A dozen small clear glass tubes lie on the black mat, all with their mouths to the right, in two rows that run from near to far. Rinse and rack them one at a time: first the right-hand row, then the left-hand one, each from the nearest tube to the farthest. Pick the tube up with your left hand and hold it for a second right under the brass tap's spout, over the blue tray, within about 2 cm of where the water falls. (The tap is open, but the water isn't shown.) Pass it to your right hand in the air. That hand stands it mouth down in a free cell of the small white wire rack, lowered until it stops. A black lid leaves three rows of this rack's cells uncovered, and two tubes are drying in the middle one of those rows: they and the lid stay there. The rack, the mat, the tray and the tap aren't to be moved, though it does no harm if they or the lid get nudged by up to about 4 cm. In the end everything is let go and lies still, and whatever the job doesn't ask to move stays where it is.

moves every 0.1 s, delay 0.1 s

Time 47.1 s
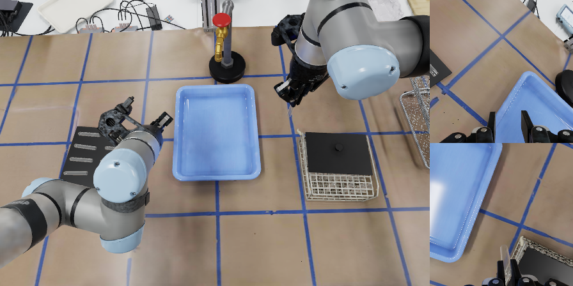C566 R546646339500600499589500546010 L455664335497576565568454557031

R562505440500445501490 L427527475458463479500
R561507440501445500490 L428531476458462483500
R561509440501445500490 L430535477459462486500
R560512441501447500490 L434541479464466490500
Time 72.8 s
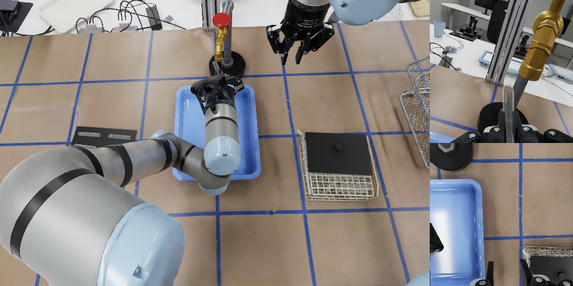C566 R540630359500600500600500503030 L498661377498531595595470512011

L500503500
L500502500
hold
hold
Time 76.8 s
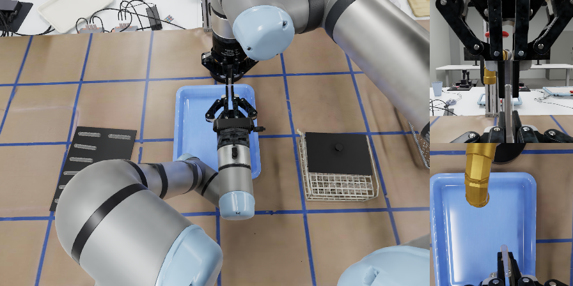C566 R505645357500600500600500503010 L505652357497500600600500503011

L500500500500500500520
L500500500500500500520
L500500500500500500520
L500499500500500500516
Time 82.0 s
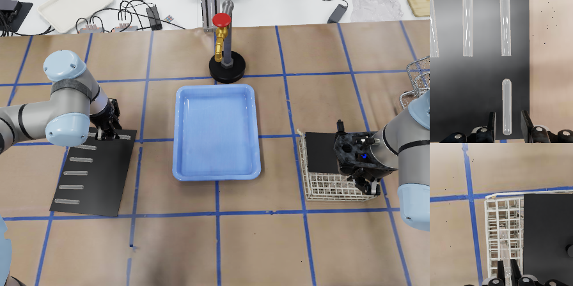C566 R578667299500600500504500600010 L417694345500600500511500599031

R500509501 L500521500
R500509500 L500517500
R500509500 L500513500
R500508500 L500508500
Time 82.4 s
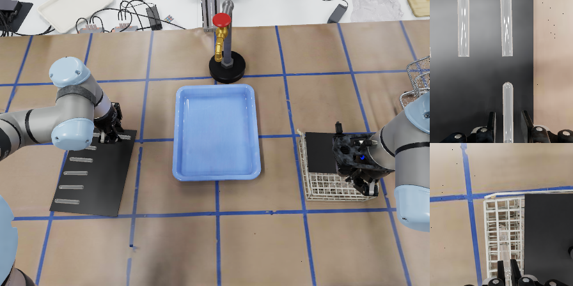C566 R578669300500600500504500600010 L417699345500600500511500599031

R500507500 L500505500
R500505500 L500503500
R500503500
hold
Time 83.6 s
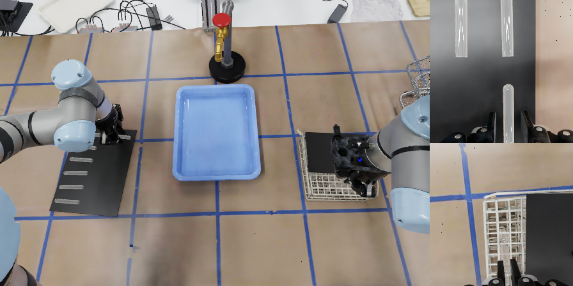C566 R578672299500600500504500600010 L417701345500600500511500599031

R500521500
R500523500
R500524500
R500523500
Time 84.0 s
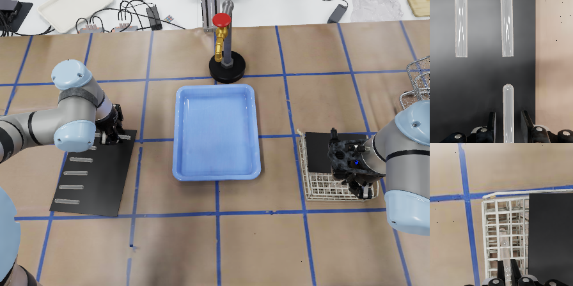C566 R578676300500600500504500600010 L417701345500600500511500599031

R500521501
R500519501
R500516501
R500514500
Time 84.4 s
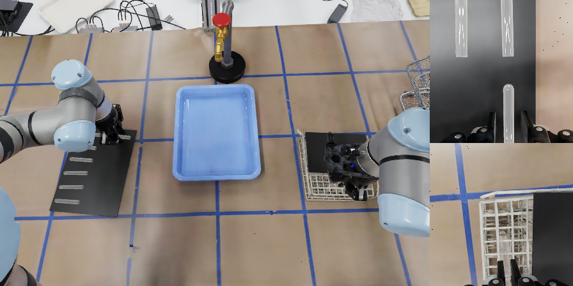C566 R578681300500600500504500600010 L417701345500600500511500599031

R499510500
R499507500
R499505500
R500503500
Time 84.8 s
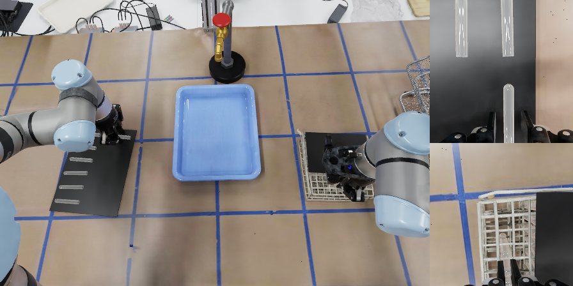C566 R578684300500600500504500600010 L417701345500600500511500599031

hold
hold
hold
hold
R500499500500500500520 L500500500500500500470
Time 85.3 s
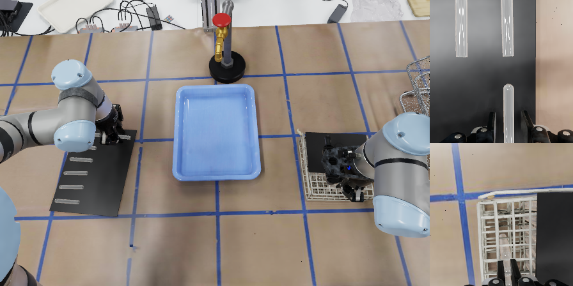C566 R578685300500600500504500600010 L417701345500600500511500599031

R500499500500500500520 L500500500500500500470
R500492500500500500520 L500500500500500500470
R499485501500500500520
R496466507500500500513 L500493500500500500481
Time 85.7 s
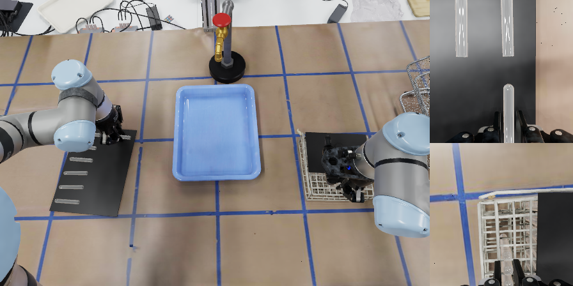C566 R578684300500600500504500600023 L417701345500600500511500599015

R492449513 L500486500500500500490
R483433526500504500500 L504467501501501500490
R476422538500508500500 L508449503503502500490
R470423547500521500500 L520435505511509501490
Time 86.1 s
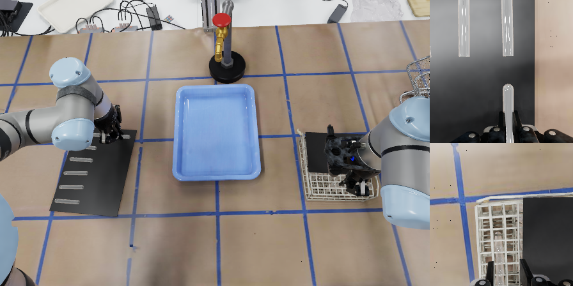C566 R576674303500600500505500600030 L418698345500600500511500599011

R466428552500532500500 L532425508518516502490
R464438554500543500500 L545428511526523504490
R463445555500550500500 L556434512531528506490
R462451557500554500500 L566444514535531509490
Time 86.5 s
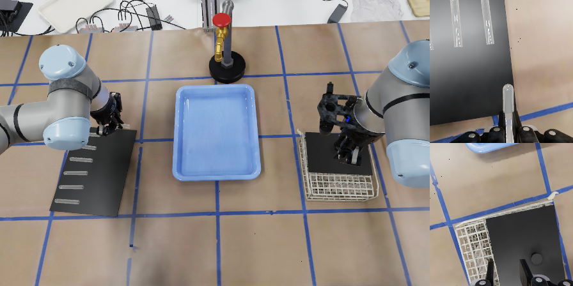C566 R568657315500600500528500596030 L424681347499599513522487597011

R462455558500556500500 L572453515537532511490
R461459560500557500500 L577463516538532515490
R461461560500558500500 L581469516538531517490
R460464561500558499500 L582475518539530520490
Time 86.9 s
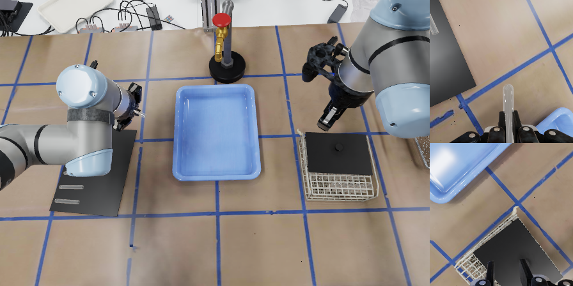C566 R559646329499600500568500573030 L441669352498590543548463580011

R460465562500558499500 L583480520538528522490
R461468560500554499500 L583484523538526524490
R462471558500549500500 L583486526538524526490
R465474553500539500500 L582489529538522528490
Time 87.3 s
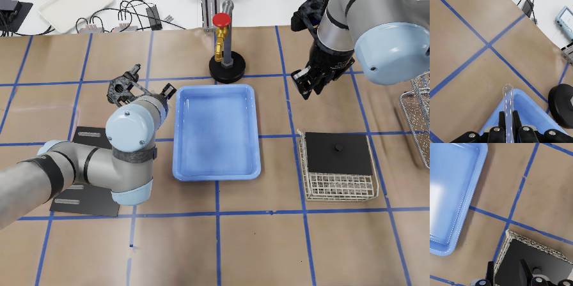C566 R550637343500600500594500534030 L461664357497572570572453551011

R468477548500529500500 L581491533538520529490
R474482538500519500500 L577495535533515527490
R480487530500512500500 L574498537529512524490
R487492519500506500500 L565501535521508518490
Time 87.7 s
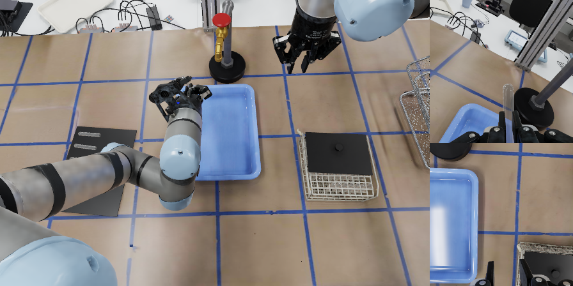C566 R542632355500600500600500507030 L480661366497546589589461523011

R492495512500503500500 L558503534515505512490
R495497506 L544503527509503507490
R497499503 L533504522505501504490
R498499502 L521503514502500502490
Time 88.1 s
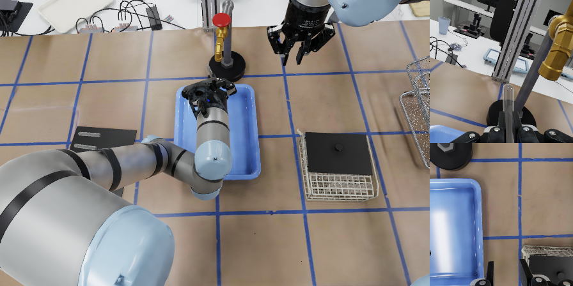C566 R540630359500600500600500503030 L494661374498532595594469513011

L512503508
L507502504
L503502502
L502502501
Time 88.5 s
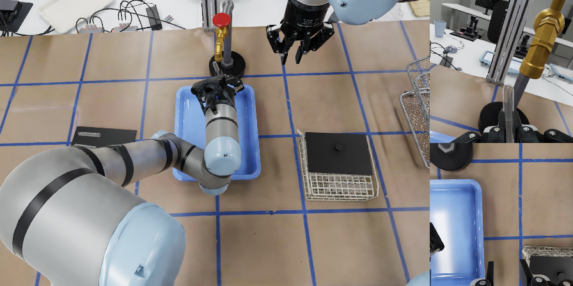C566 R540630359500600500600500503030 L498661377497531595595470513011

L501502500
hold
hold
hold
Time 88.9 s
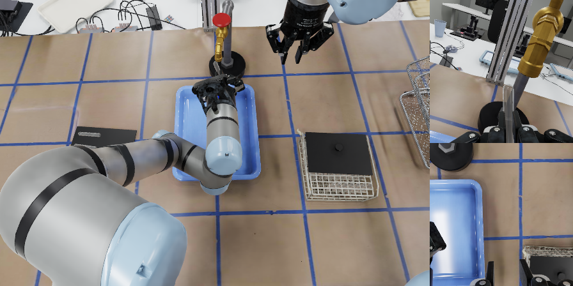C566 R540630359500600500600500503030 L499662377497531595595470513011

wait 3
R494501499
R488501499
R470502498 L500499495502501502490
R453503497 L500499491504501504490
R434504496 L502497477509503509490
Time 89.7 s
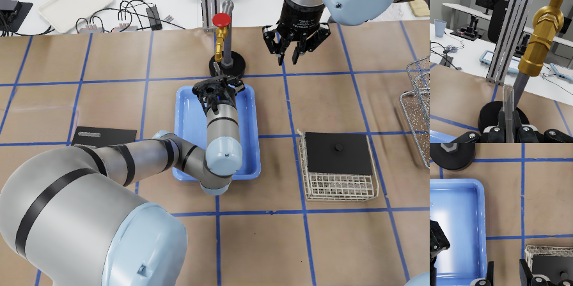C566 R537630359500600500600500503030 L499662377497531595595470512011

R420506495 L504495464513504514490
R417509495 L509488455518504519490
R417512495 L513481449520504522490
R435522496 L515477455520503521490
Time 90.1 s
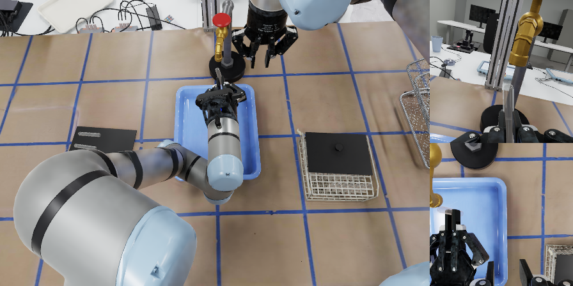C566 R519632358500600500600500503030 L500660369497521598598479507011

R451531496 L516474461518502519490
R470535498 L514478472514501515490
R483536499 L512481481511500511490
R491531499 L508487489507500507490
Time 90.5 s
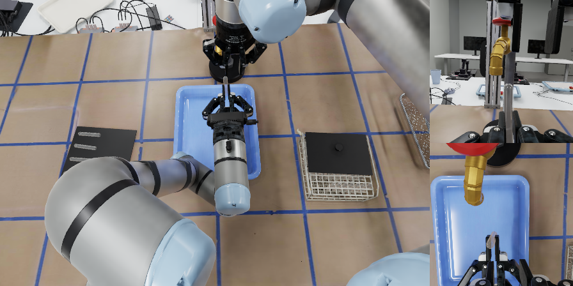C566 R506638357500600500600500503030 L503655360497505600600495503011

R496525500 L505492494504500504490
R498517500 L503496497502500502490
R499510500 L502498499
R499506500
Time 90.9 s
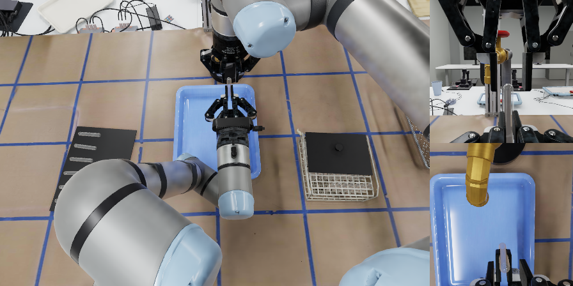C566 R505644357500600500600500503030 L505652358497501600600499503011

R499503500
R499502500
hold
hold
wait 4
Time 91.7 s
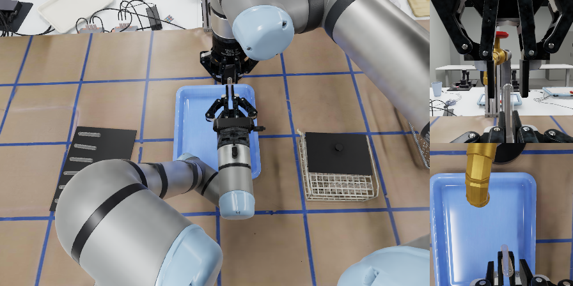C566 R505645357500600500600500503030 L505652358497500600600499503011

R501500500500500500470
R501499500500500500470
R501499500500500500470
hold
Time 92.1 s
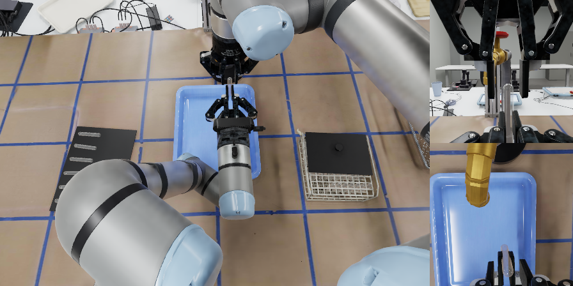C566 R505645357500600500600500503024 L505652358497500600600499503011

R501499500500500500481
R500499500500500500490
R500499500500500500490
R500499500500500500490 L500500499500500500520
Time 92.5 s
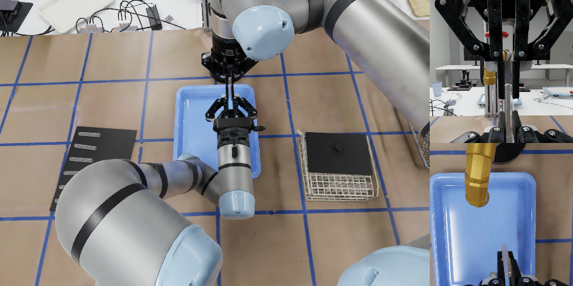C566 R505645357500600500600500503011 L505652358497500600600499503011

L499500499500500500520
L499500499500500500520
L499500499500500500520
L500499500500500500516
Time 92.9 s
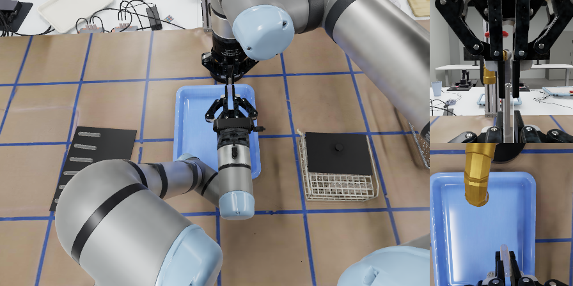C566 R505645357500600500600500503010 L505652357497501600600499503023

L500499500
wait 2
L500499493
L499499486
L489499470
L479499455499500498500
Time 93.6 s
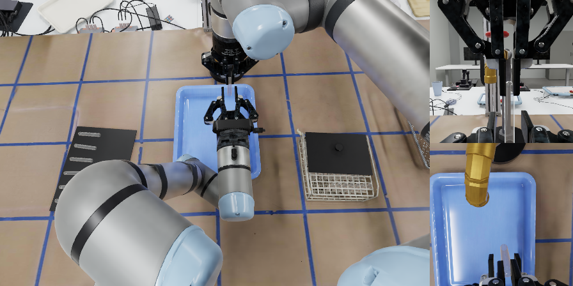C566 R505645357500600500600500503010 L505652356497501600600499503031

R507500500 L455502452493499493500
R514500499 L434504454487499488500
R535501494 L421508457480498480500
R553502489 L415512460474496474500
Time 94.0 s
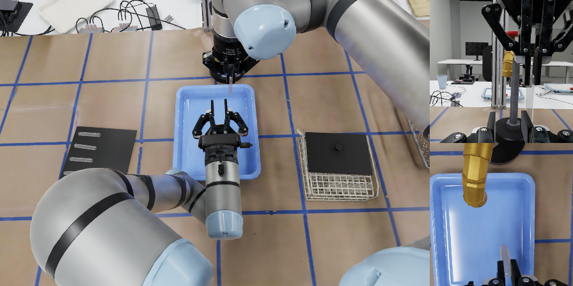C566 R506645357500600500600500503010 L496652346497505600600495503031

R570503477500493500490 L415515460469494470500
R580503466500485500490 L415518459466491468500
R579504456500471500490 L416519457465488467500
R574505449500460500490 L417521456464485467500
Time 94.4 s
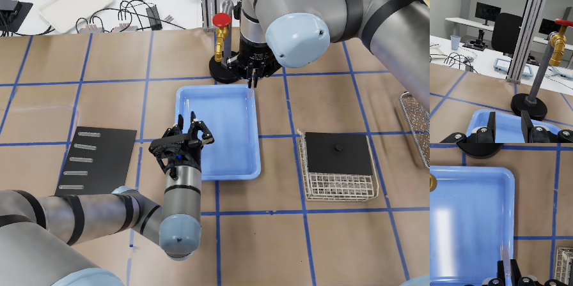C566 R521645353500600500600500508010 L475655337497529596596474511031

R566505444500451500490 L418521455463482468500
R560506441500446500490 L419522454463480469500
R555506438500443500490 L420521454463478470500
R552506436499441500490 L420521453463476471500
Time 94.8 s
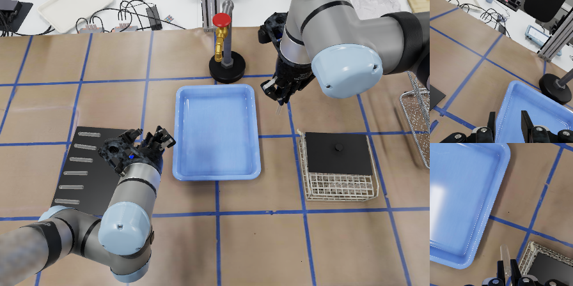C566 R538646340500600500590500545010 L455659328497558582583456534031

R549508435499441500490 L421521453463474474500
R547510434499441500490 L421521453463472475500
R546513435500442500490 L422522453464470478500
R545516436500443500490 L422523454464469480500
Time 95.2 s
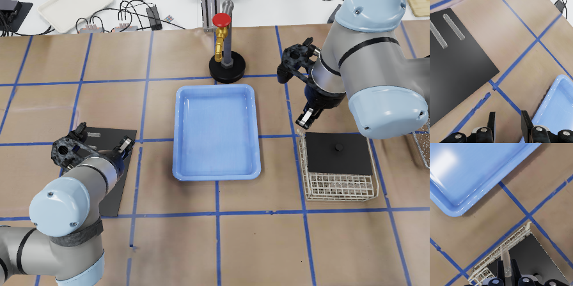C566 R551647325500600500558500582010 L435664317497581559563455564031

R543522439500450500490 L423523455464468483500
R541527442500456500490 L423525456464467485500
R537535450500469500490 L422529457465467488500
R533540457500479500490 L421533458466468491500
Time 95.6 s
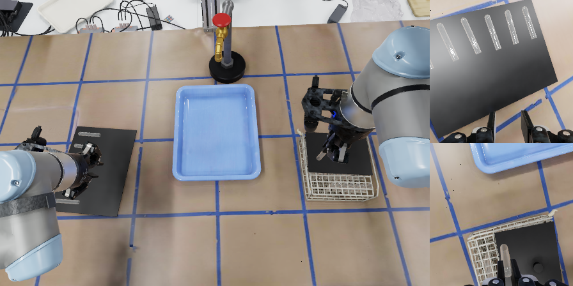C566 R561651310500600500518500598010 L416670307498595532536471589031

R526541468499488500490 L425539462472473494500
R520541477499494500490 L428545465477478496500
R513534485 L439547472484486498500
R509527491 L450548479490491498500
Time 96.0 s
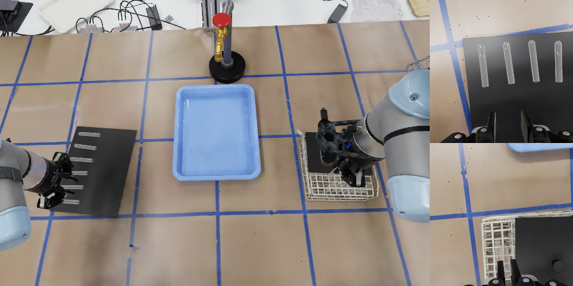C566 R568660302500600500505500600010 L397679298499600507513493599031

R505518494 L465541485494495499500
R503512497 L476534491497498499500
R501507498 L486523494
R500505498 L492514497
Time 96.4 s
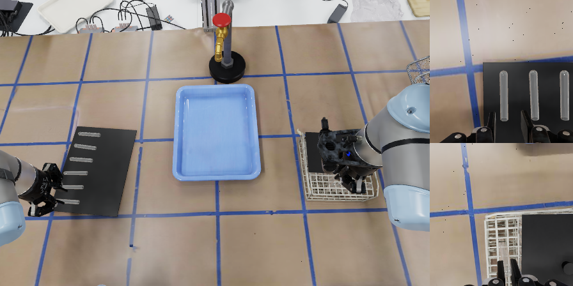C566 R570665300500600500504500600010 L388689294500600501507499600031

R500503499 L496508498
R500503499 L498504499
R500502499 L500503499
L500502499
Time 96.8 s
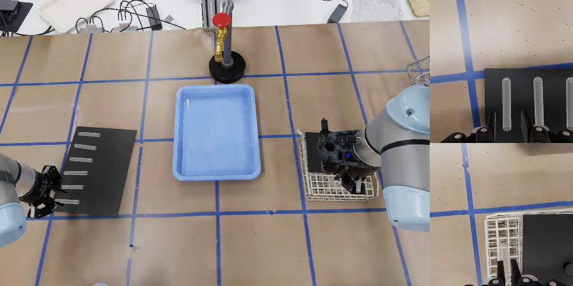C566 R570666300500600500504500600010 L386691293500600501507499600031

hold
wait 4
R500502500 L500505501
R500505500 L500511501
R500507500 L500518501
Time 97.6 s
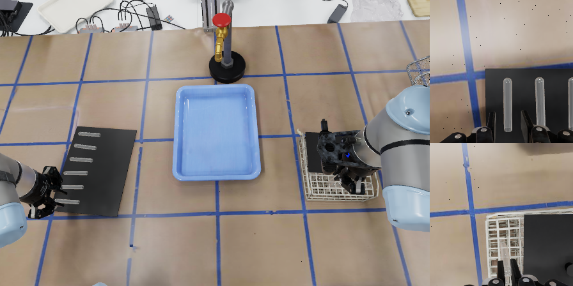C566 R570666300500600500504500600010 L386692293500600500507500600031

R500509501 L500522501
R500509501 L500522500
R500510501 L500520500
R500509500 L500516500
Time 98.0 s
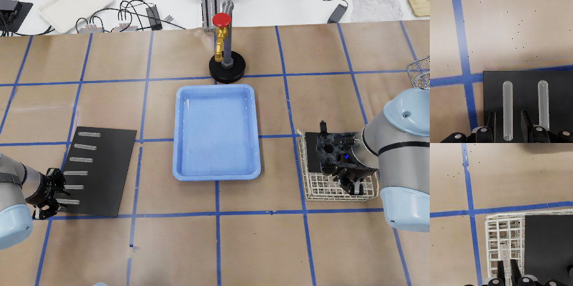C566 R570668300500600500504500600010 L386697293500600500507500600031

R500509500 L500512500
R500508500 L500508500
R500508500 L500504500
R500506501 L500502500
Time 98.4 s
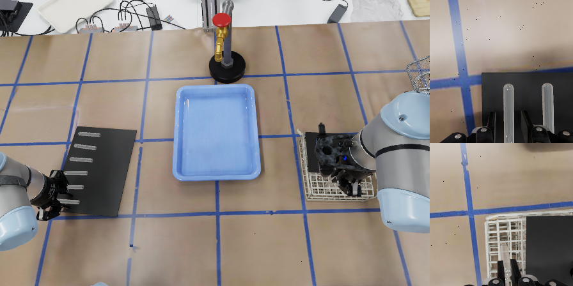C566 R570670300500600500504500600010 L386700293500600500507500600031

R500504501
R500502501
hold
hold
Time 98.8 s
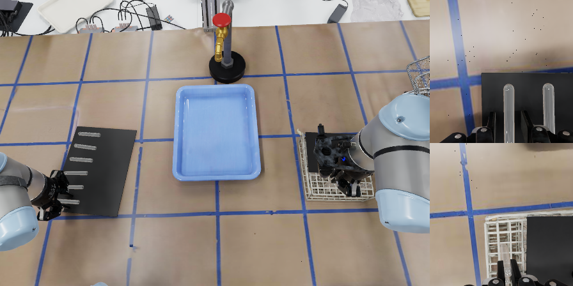C566 R570672300500600500504500600010 L386701293500600500507500600031

hold
R500502500
R500505500
R500511500
R500516500
R499520500
R499522500
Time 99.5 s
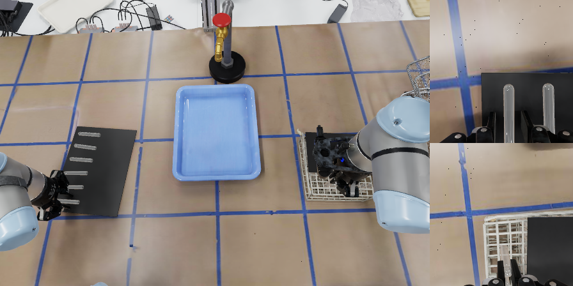C566 R570674300500600500504500600010 L386701293500600500507500600031

R499523500
R500522500
R500520500
R500518500
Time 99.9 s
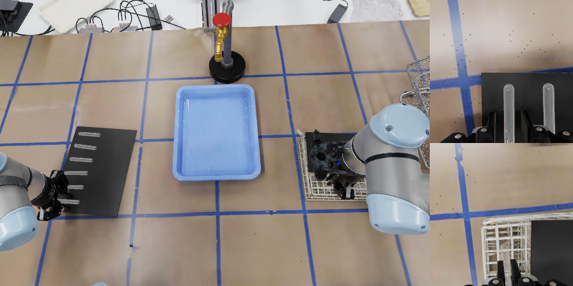C566 R570679300500600500504500600010 L386701293500600500507500600031

R500515500
R500513500
R500510500
R500507500
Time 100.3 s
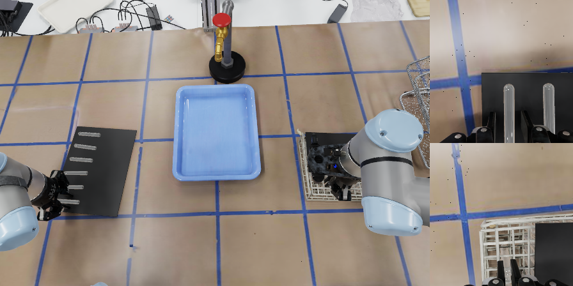C566 R570683300500600500504500600010 L386701293500600500507500600031

R500505500
R500503500
hold
hold
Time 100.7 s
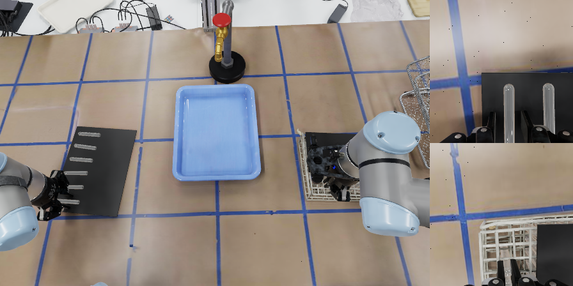C566 R570685300500600500504500600010 L386701293500600500507500600031

hold
hold
R500499500500500500520 L500500500500500500470
R500499500500500500520 L500500500500500500470
R500492500500500500520 L500500500500500500470
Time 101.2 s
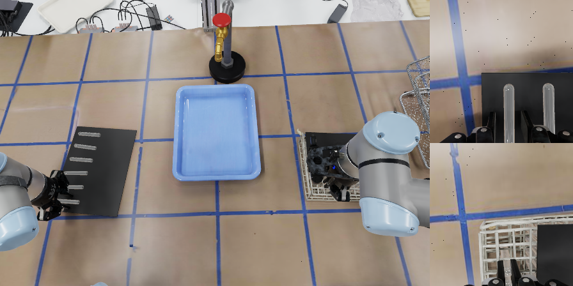C566 R570685300500600500504500600010 L386701293500600500507500600031

R499486501500500500520
R497467506501500500513 L500494501500500500481
R494450512 L501487501500500500490
R487434526501504500500 L506468505500500500490
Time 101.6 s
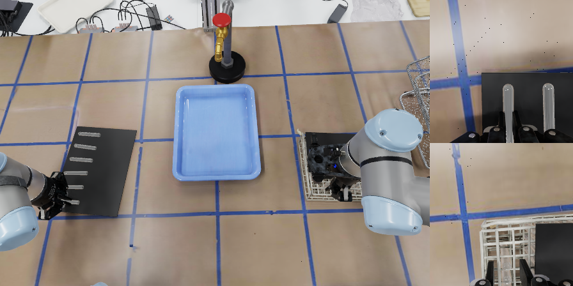C566 R570682300500600500504500600030 L386700293500600500507500600011

R481422537500508500500 L512452508500500500490
R477424546500521500500 L527439519504504501490
R474428551500532500500 L541431529508507501490
R472437554500543500500 L555434539514513502490
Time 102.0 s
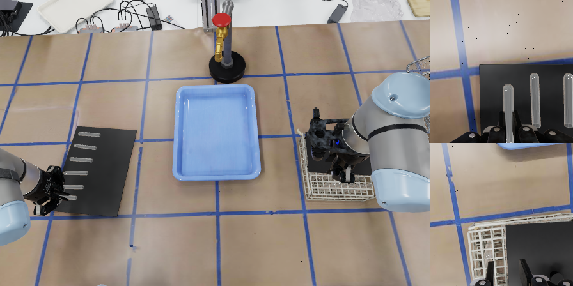C566 R566665308500600500511500599030 L389690295500600501508499600011

R471444555500550500500 L565440546519518502490
R471450557500555500500 L572450550524522504490
R470455558500557500500 L576459553527525505490
R470458560500558500500 L579467555529526507490
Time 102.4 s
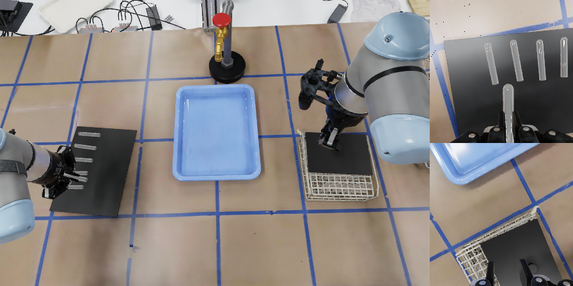C566 R559651321500600500549500587030 L403676306499599516521485597011

R469461561500558500500 L581473555530527509490
R469463562500558500500 L582478555530527511490
R468465562500558500500 L582482555530526512490
R469468560500553500500 L582485556530525514490
